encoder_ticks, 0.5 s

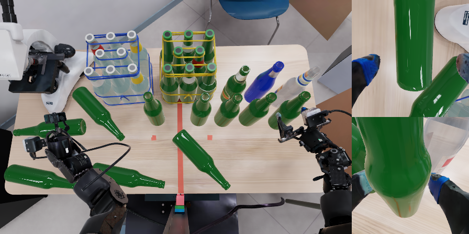R joints 10 56 -25 47 39 35 16, 348 -360 147, 83 27 -49, 35 -94 6, 64. L joints -23 -6 -48 65 -30 38 31, 306 423 92, 38 47 -80, 89 7 46, 91. Camera 155 -4 873, 25 2 -97, -1 -100 -2
2164,2688,1760,2585,2494,2443,2230,64,1785,1975,1504,2788,1708,2479,2402,91

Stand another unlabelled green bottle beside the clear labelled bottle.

2234,2618,1732,2446,2440,2486,2323,22,1785,1975,1504,2788,1708,2479,2402,93
